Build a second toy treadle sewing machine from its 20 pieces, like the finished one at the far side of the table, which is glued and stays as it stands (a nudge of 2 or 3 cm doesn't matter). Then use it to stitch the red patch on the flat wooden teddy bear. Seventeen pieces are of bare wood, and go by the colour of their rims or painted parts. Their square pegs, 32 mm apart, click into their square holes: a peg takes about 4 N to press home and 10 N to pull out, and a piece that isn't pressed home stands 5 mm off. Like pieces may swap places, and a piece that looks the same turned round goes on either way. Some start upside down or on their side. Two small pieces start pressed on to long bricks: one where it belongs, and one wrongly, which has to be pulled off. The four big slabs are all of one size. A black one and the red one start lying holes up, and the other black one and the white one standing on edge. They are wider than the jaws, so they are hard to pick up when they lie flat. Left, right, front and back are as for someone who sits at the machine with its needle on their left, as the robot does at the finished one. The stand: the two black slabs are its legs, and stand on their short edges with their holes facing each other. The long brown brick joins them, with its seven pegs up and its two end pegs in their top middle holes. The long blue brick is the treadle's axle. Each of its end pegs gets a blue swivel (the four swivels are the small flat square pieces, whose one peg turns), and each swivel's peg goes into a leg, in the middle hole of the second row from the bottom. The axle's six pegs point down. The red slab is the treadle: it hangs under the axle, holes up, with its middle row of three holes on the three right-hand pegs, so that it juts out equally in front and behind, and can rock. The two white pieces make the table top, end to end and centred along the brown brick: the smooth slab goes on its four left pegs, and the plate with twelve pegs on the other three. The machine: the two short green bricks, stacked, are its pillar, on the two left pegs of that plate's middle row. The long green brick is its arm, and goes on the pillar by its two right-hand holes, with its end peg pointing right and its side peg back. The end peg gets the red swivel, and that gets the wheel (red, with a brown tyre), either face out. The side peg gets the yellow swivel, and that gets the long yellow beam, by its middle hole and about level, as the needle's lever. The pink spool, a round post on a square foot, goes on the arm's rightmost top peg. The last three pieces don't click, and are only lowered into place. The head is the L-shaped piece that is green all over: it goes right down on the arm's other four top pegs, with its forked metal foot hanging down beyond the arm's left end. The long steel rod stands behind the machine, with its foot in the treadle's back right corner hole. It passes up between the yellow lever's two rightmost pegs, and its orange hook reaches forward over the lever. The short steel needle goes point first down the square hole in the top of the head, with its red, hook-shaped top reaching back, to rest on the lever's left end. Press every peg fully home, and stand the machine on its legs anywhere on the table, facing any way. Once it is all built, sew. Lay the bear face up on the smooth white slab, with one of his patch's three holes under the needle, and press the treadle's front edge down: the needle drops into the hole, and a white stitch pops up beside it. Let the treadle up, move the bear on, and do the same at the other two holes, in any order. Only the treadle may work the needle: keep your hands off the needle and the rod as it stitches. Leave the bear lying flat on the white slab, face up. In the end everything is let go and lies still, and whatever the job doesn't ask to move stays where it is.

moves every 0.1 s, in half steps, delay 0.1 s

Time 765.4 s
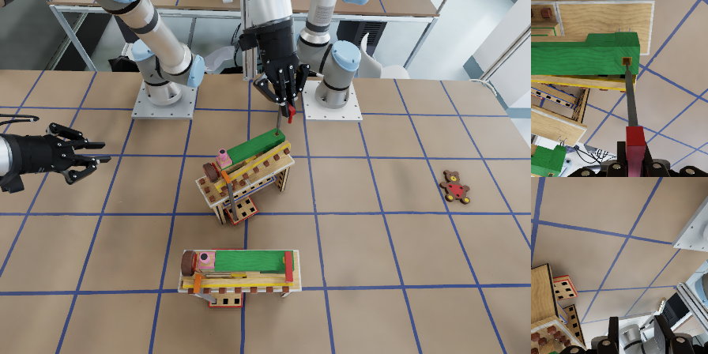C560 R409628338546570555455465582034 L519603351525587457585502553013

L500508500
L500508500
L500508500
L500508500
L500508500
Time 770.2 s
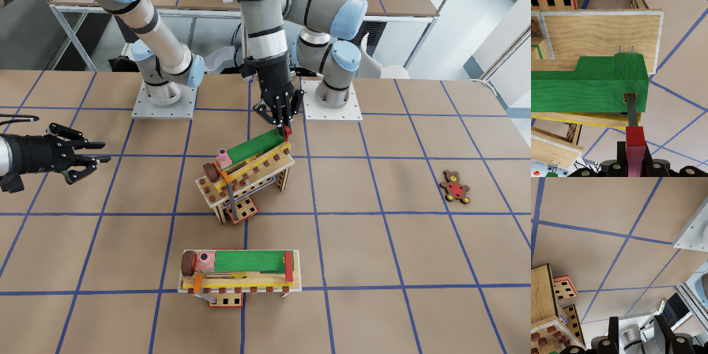C560 R409628338546570555455465582034 L519620351525587457585502553013

L500512500
L500510500
L500510500
L500510500
L500508500
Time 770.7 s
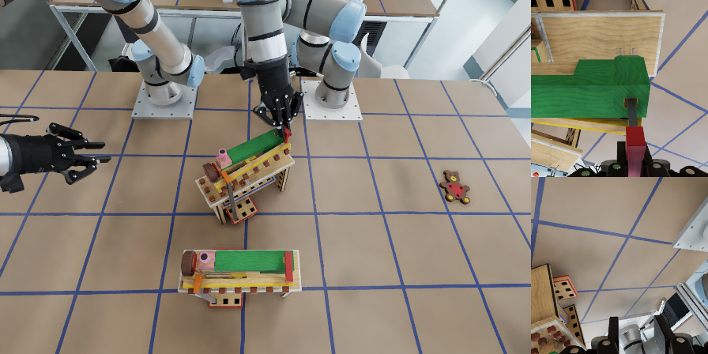C560 R409628338546570555455465582034 L519622351525587457585502553013

L500508500
L500508500
L500508500
L500508500
L500508500
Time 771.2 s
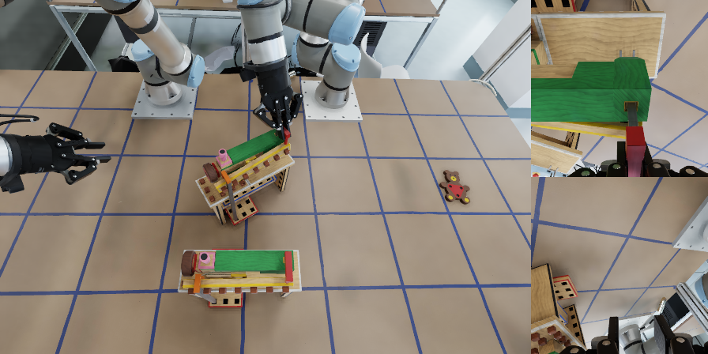C560 R409628338546570555455465582034 L519623351525587457585502553013

L500508500
L500508502
L500506502
L500504502
hold
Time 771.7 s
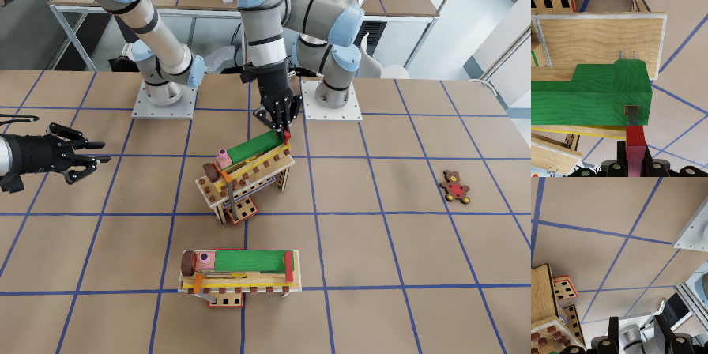C560 R409628338546570555455465582034 L519624351525587457585502553013

hold
L500500500502502498527
L500500500500502498527
L500500500500502498527
L500498500500500500527
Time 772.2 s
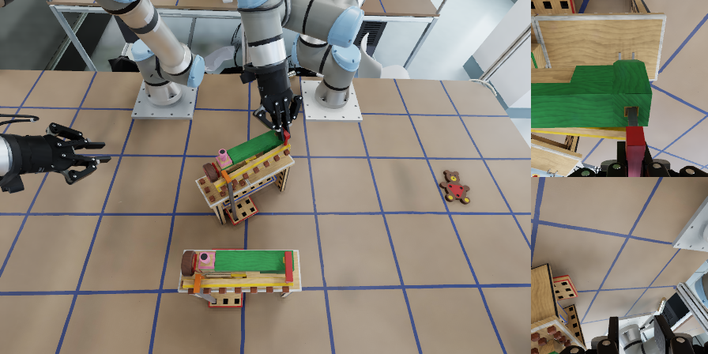C560 R409628338546570555455465582034 L519625351525587457585501553017

L502498500500500500519
hold
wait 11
L494482508
L488464518
L486428532
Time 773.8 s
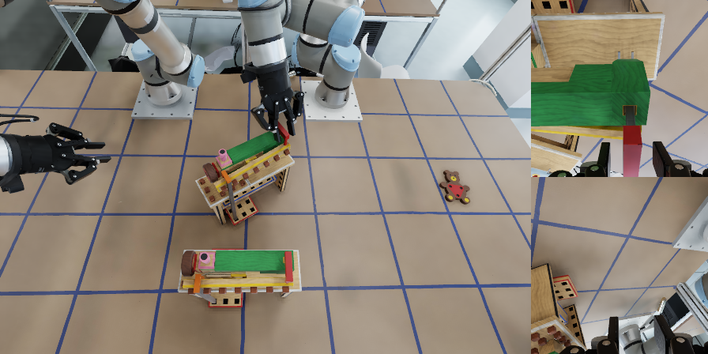C560 R409628338546570555455465582034 L519623351525587457585501553040

L486398542
L524388542510504496540
L562386536516508494540
L576414528518510494540
L576442520516508494540
